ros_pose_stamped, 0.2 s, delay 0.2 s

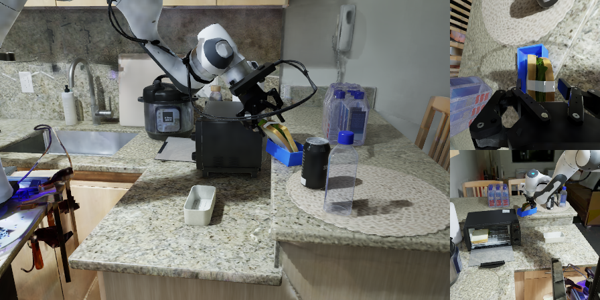R 788 117 216, 56 -19 -81, -83 -19 -53, 68. Camera 516 -901 512, 12 94 -33, 99 -12 0
pose: {position: {x: 0.7879, y: 0.1171, z: 0.2161}, orientation: {x: -0.715, y: 0.627, z: -0.287, w: 0.119}}
gripper: {position: 0.0680}

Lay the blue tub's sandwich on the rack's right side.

pose: {position: {x: 0.7889, y: 0.1178, z: 0.2156}, orientation: {x: -0.712, y: 0.628, z: -0.290, w: 0.122}}
